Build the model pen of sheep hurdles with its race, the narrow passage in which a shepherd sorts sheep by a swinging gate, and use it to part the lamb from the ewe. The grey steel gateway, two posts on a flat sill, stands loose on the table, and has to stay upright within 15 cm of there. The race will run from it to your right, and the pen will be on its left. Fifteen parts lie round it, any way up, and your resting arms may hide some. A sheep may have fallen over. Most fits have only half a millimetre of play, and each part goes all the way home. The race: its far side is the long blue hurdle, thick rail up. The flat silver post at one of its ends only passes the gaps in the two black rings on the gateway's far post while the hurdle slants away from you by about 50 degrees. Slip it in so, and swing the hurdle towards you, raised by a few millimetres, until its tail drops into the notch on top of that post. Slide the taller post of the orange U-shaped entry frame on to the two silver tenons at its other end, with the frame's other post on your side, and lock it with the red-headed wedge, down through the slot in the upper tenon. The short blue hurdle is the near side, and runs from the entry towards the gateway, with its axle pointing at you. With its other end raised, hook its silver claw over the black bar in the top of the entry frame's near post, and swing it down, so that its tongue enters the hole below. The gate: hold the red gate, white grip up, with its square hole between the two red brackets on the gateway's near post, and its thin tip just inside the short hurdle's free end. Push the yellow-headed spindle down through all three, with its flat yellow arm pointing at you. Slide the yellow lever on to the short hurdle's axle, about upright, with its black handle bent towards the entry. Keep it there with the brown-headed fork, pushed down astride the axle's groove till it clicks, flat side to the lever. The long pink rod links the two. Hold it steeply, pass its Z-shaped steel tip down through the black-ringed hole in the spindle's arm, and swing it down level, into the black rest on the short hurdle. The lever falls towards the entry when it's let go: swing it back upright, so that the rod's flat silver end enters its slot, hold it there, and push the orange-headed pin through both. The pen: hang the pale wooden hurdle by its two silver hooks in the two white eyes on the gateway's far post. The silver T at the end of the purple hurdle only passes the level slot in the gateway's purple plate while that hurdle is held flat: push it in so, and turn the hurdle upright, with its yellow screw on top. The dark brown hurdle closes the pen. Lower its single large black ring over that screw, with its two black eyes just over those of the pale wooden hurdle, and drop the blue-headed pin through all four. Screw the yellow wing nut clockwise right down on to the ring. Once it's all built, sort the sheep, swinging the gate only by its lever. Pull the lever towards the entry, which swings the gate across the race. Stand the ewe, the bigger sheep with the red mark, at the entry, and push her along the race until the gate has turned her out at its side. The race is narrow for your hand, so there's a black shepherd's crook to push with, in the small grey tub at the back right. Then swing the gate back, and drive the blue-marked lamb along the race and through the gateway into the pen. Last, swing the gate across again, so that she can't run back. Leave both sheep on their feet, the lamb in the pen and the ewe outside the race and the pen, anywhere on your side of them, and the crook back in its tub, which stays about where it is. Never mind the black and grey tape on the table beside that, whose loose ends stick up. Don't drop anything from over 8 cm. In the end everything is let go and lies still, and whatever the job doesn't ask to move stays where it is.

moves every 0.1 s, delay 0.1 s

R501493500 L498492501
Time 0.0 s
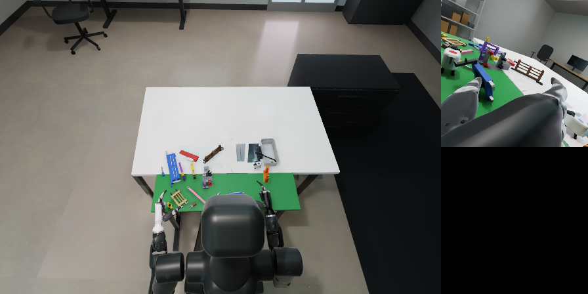C556 R543787374416497555551457574093e570800271 L436770354572497569439449561095e429797248

R503486498 L497483501501499499500
R518484492500502491500 L479487505503493495500
R534487487501505483500 L463496510505487491500
R549488482501507476500e548485478 L455503514504484489500
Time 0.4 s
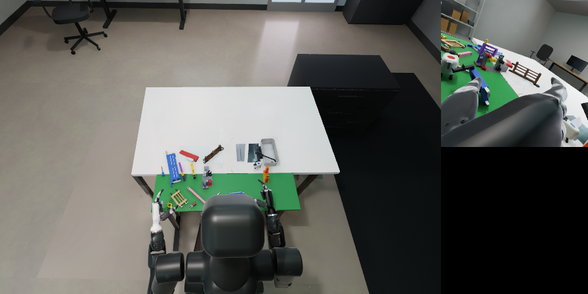C556 R546781373417501556549452573093e573799270 L431767355568493573434451557095e428797249

R555489479500508473500e554479474 L457504514504485488500
R557487477501507471500 L468501511504489491500
R557486478501507471500 L477500508503492494500
R556486478501508472500 L489498505502496497500
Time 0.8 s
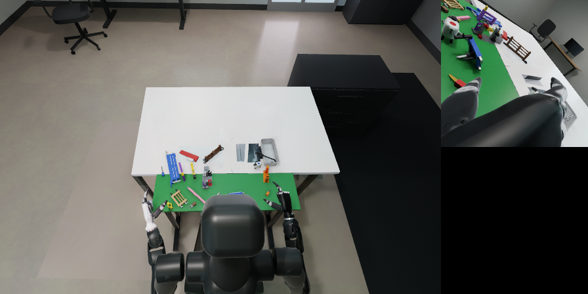C556 R566775366428525565537435566093e590792262 L415769359552483584419458542095e431799254

R556485477501508472500 L496498503
R548489480500507476500 L500498501
R541491483500505479500 L501498500
R530494486499504484500 L501498500
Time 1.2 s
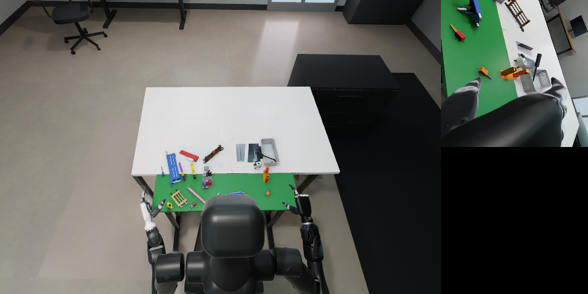C556 R586769360448544573520423561093e604782253 L413769359550481584418459540095e432799255

R524497489499503488500
R513499493499502493500e513484491 Le506502503
R505501496499501497500e509489495 Le506502503
R502503498
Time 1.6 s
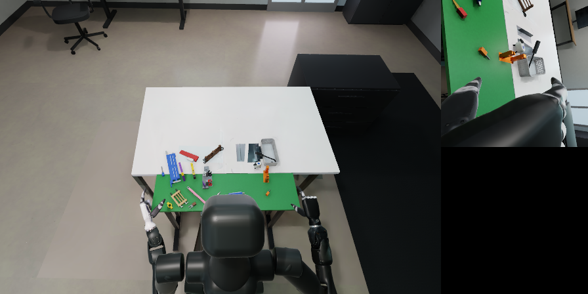C556 R594767357457549575513421559093e608777249 L413769359549480585417460539095e432800256

R500503499
R501502499
R501502499
hold
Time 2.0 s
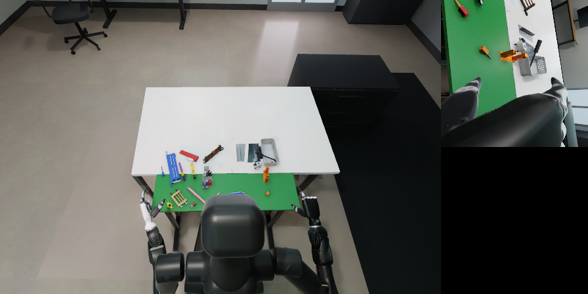C556 R594768357457550575512421560093e609776249 L413769359549480585417460539095e433800256

hold
hold
hold
R492498502500498505460
R485495505501496510460
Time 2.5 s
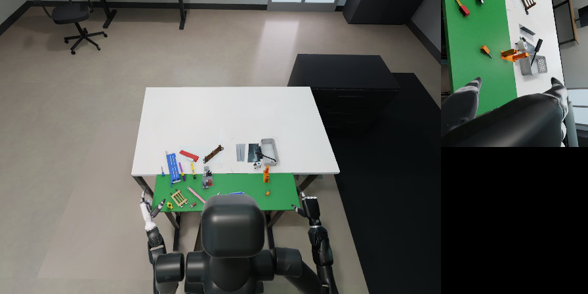C556 R594768356457551575512421561082e609776249 L413769359549480585417460539095e433800256

R478493507502494515460
R474492509502492517477
R467493511502490521490
R462494513502489523500
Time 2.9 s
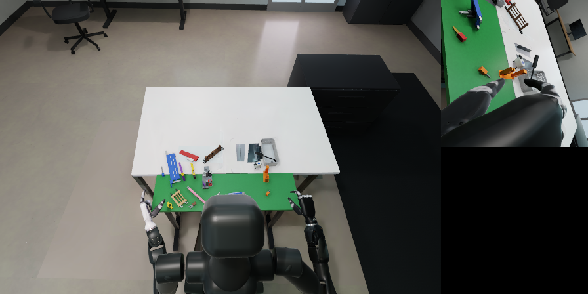C556 R586766358442540571523425561028e607779253 L413769359549480585417460539095e433800256

R457496515501488524500
R456496516500487525500e486519529
R454496517497486524500e486517531
R453498518495485522500
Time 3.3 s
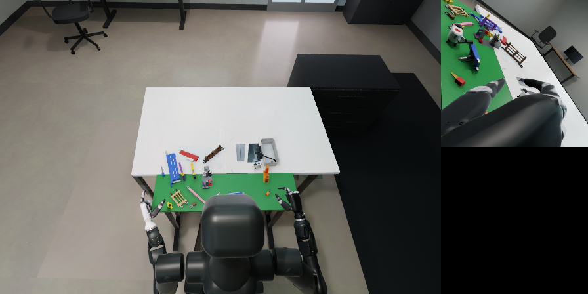C556 R570766363421519559536436568028e602786261 L413769359549480585417460539095e433800256

R449499519494484521500
R447500520492483520500
R442501520489481517500
R440502521488481513500
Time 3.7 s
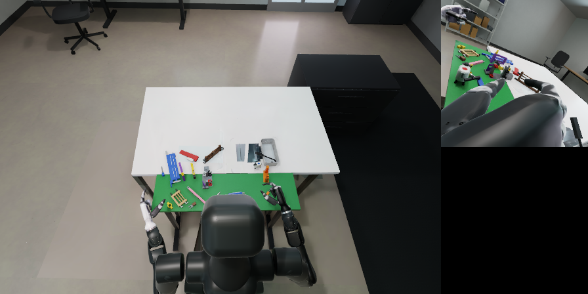C556 R551768369408501539534455583028e595791274 L413769359549480585417460539095e433800256

R439502521488481508500
R438502522487481504500
R438504522487483498500
R438504522488485494500
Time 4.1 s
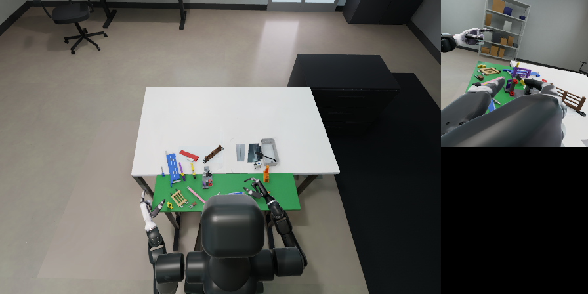C556 R528773377401500516515477596028e589793291 L413769359549480585417460539095e433800256

R441504521490487490500
R443504521492489487500
R457500516496493489500
R468496511499495492500e527454557
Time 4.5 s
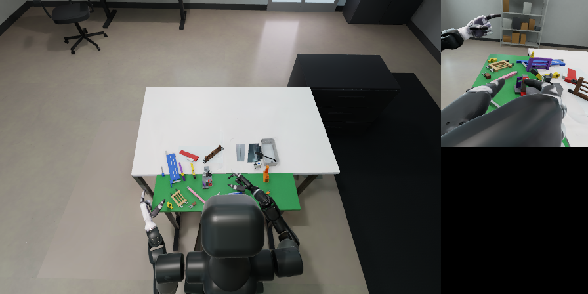C556 R510778383401514501500492600028e584790308 L413769359549480585417460539095e433800256

R476504511500496487500
R475507516499497484500
R467506516500497483500e493431568
R463504516503497482500
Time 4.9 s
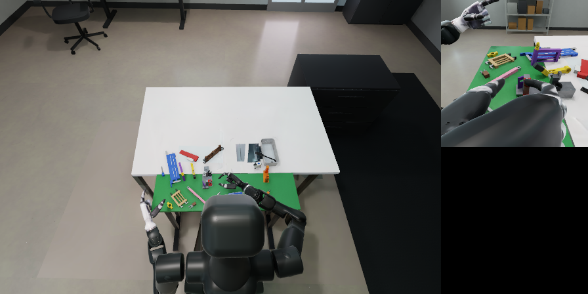C556 R497783386403526496496500600028e591773329 L413769359549480585417460539095e433800256

R465503516505498483500
R466505513504499485500e459452541
R473507506503498491500
R478503503503498497500
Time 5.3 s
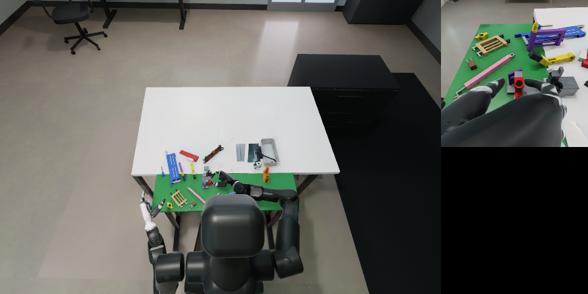C556 R485790390413549496496501600028e579753348 L413769359549480585417460539095e433800256

R487500502
R495502500e494495504
R498499500e498493503
R499498500
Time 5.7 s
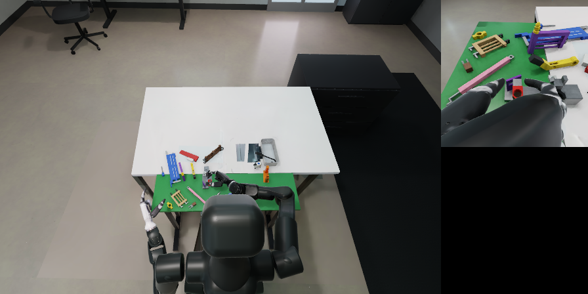C556 R481791390414550495495500600028e574751351 L413769359549480585417460539095e433800256

R498495502
R498497501
R498498500
hold
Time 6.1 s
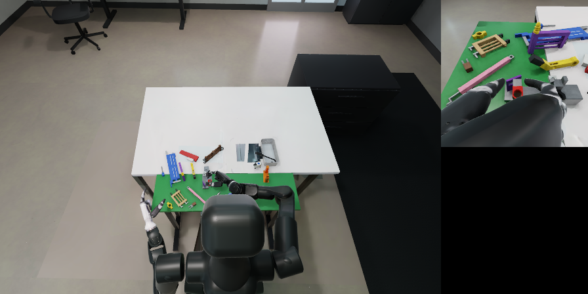C556 R480791391414550496494499600028e574750351 L413769359549480585417460539095e433800256

hold
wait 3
R499503500
R498506500
R498506500
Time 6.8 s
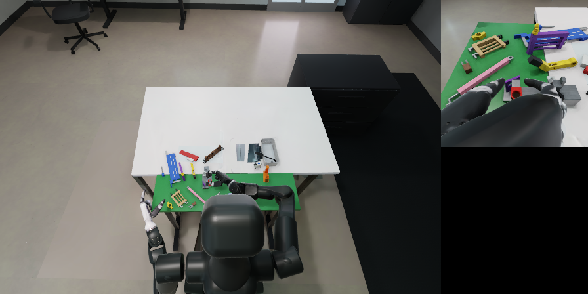C556 R480790391413550496495499600028e574750351 L413769359549480585417460539095e433800256

R498507499e493489506
R498509500e492487507
R498506501
R497503502
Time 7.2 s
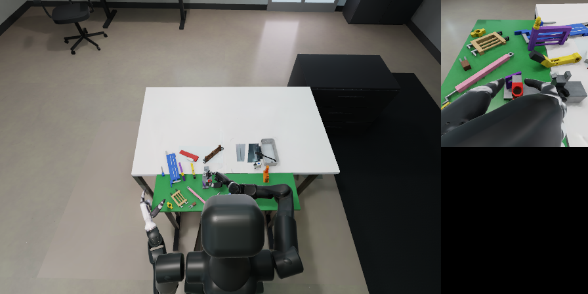C556 R480794391413549496495500600028e572748352 L413769359549480585417460539095e433800256

R497506501
R497507500e491491505
R497507499e490490505
R497506500
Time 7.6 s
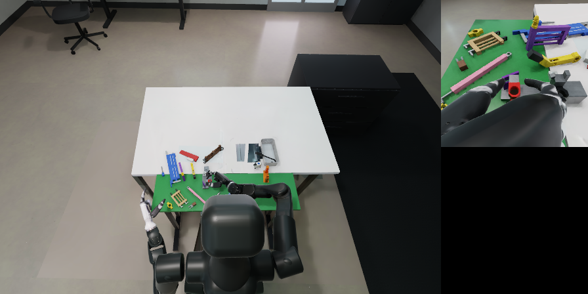C556 R479796392413549496495500600028e570747353 L413769359549480585417460539095e433800256

R497503502
R499504500500499500474
R499502499500499500474
R500502500500500499492e498497501
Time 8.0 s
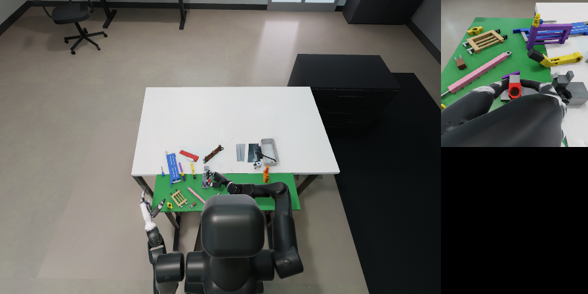C556 R478797392413549495495500600014e568745354 L413769359549480585417460539095e433800256

R500501500500500499492
R500502500500500499491
hold
hold
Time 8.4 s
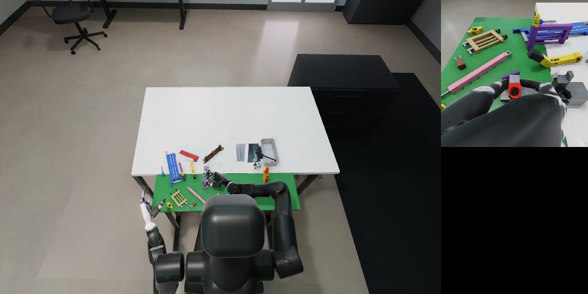C556 R478797392413549495494500600014e568745354 L413769359549480585417460539095e433800256

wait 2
R503501499500496500491
R506501499500492500491
R509501500500490499491
R509500500500490499491
R510500501500491499491
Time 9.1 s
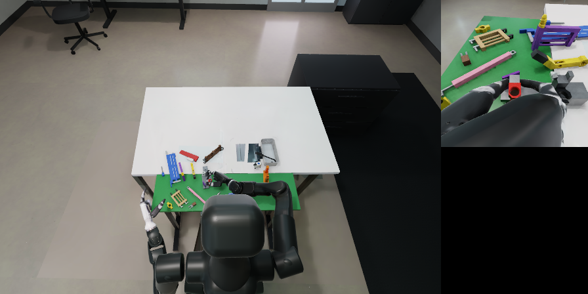C556 R479797392414549486484499599014e569743354 L413769359549480585417460539095e433800256

R510501501500491499491
R509500500500490499491
R509501500501490499491
R506501500501494500491
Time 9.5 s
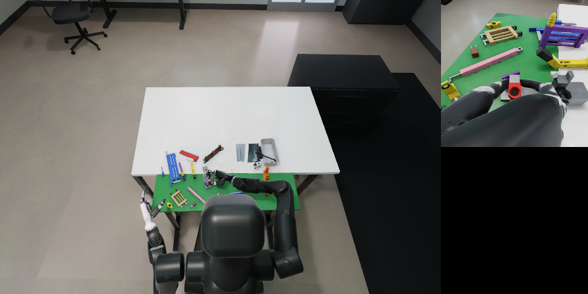C556 R482797392417550475471499596014e570742355 L413769359549480585417460539095e433800256

R503501499
hold
hold
R501500500500499500520
R501500500500499500520
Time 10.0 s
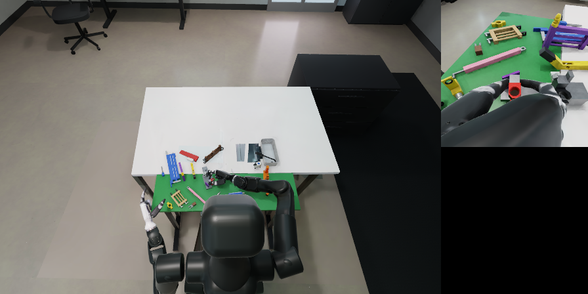C556 R482797392418550473468499595014e570742355 L413769359549480585417460539095e433800256

R501500500500500500513
hold
hold
hold
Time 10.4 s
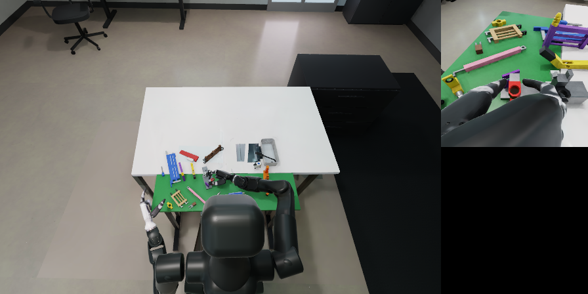C556 R483797392418550473468499595023e571742355 L413769359549480585417460539095e433800256

hold
R504493501
R508485503
R512481506
R513479508
R508486506
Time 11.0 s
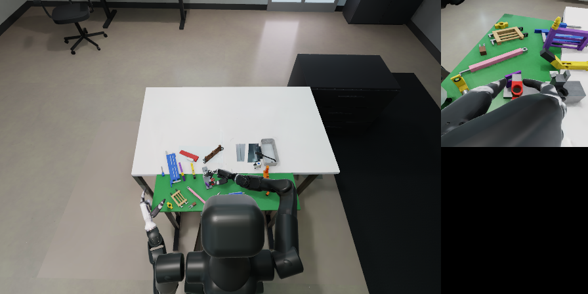C556 R486793392418550472467499594023e574739355 L413769359549480585417460539095e433800256

R503492504
R500497502
R499498500
R499498500
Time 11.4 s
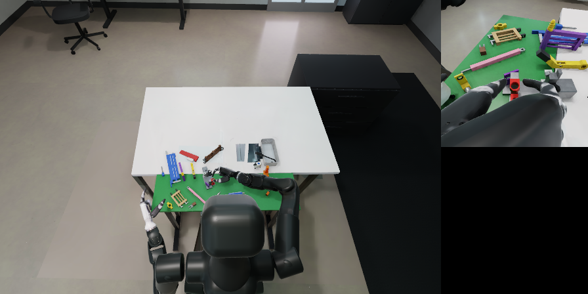C556 R488791394418550473468499595023e576737355 L413769359549480585417460539095e433800256

R499498501
R499498501
hold
hold
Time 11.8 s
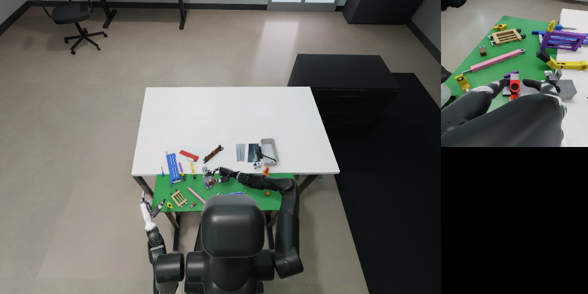C556 R488790394418550473468499595023e576736355 L413769359549480585417460539095e433800256

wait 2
R510496497501504502500 L502501504500501505460
R519492494502507505500 L505503507500503510460
R537487488503511510500 L506504510500504513460
R552486484503515513500 L506504511499503514472
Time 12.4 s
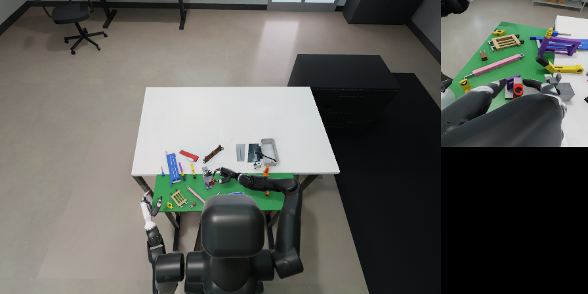C556 R491786392414546479474495596023e581736353 L414769361552484584421453540048e431800257

R562487479503518515500 L507505515499504518485
R566488477503519515500e564523454 L509505517500506522500
R567490476502519516500e560527447 L508506520500506525500
R569493476501520516500 L509506521500506527500
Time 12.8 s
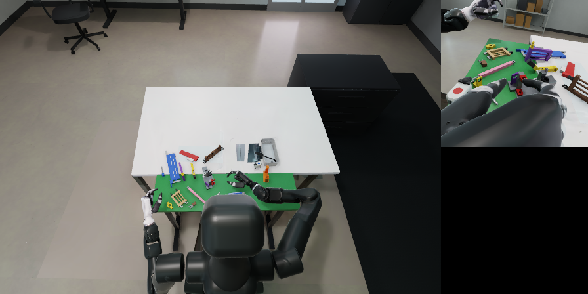C556 R511778386404527502498484599023e602741341 L417772366559500581439434544026e424798262

R569497475501521516500 L509505522501506527500
R566496474502520516500e539525437 L508503522501507527500e445472520
R563497475502519515500e533526435 L507504522500507528500e445468521
R564500475501520515500 L505505521500506530500
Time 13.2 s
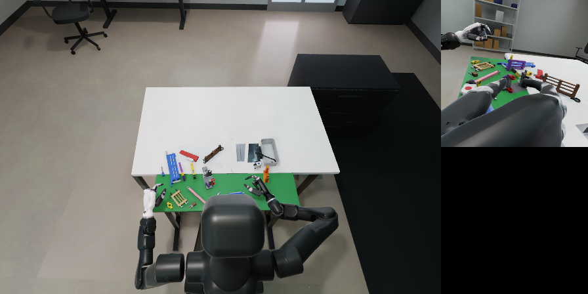C556 R535772379404503528527482594023e618749321 L421775374561523576470418548026e411792269

R563502473501519515500 L506504521500506530500
R560501473502518516500e514525429 L509504521500507528500
R560501474501519516500e503541407 L509503522501507528500e471471529
R566504472500521517500 L508502523501506528500e473469530
